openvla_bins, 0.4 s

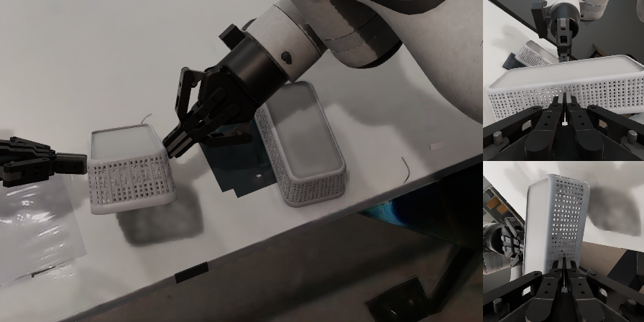R -80 -22 885, -73 68 4, 65 67 36, 1. L -206 3 859, 96 6 27, 24 30 -92, 1. Camera 859, 0 -55 -84

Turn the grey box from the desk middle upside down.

129 141 144 199 133 106 0 129 141 146 182 99 159 1
